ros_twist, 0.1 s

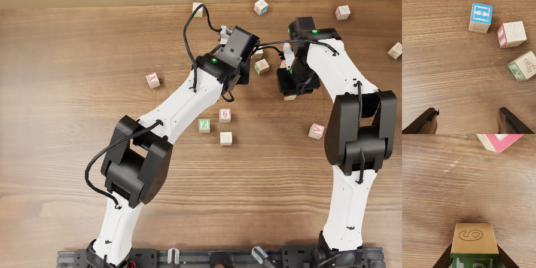R 442 -214 23, -1 0 -100, 8 -100 0, 29. L 485 -43 99, 56 -14 -82, -13 -99 8, 46. Camera 41 26 898, 31 1 -95, -2 -100 -2

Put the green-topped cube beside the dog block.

right_twist: {linear: {x: -0.033, y: 0.040, z: 0.107}, angular: {x: 0.02, y: -0.20, z: 0.02}}
right_gripper: {position: 0.000}
left_twist: {linear: {x: 0.232, y: -0.049, z: -0.041}, angular: {x: 0.00, y: -0.45, z: -0.52}}
left_gripper: {position: 0.046}
